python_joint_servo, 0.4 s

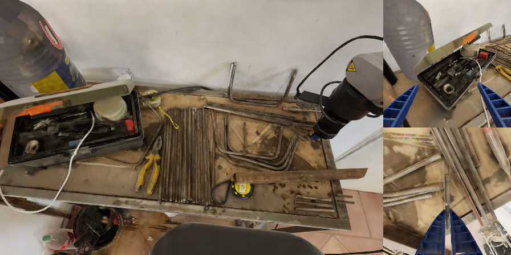R joints 59 -152 -53 -68 50 -75 48, 450 -343 36, 0 0 -100, 80 -61 0, 7. L joints 44 57 76 -89 -39 -81 -25, 238 520 207, 86 -44 -26, -46 -89 -1, 102. Camera 124 11 622, 48 5 -87, 9 -100 0
right.servo_j([1.023, -2.659, -0.930, -1.190, 0.868, -1.306, 0.842])
right.gripper.move(0.007)
left.servo_j([0.764, 0.989, 1.331, -1.557, -0.688, -1.415, -0.445])
left.gripper.move(0.102)

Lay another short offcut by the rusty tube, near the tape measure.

right.servo_j([0.981, -2.672, -0.885, -1.178, 0.833, -1.316, 0.739])
right.gripper.move(0.000)
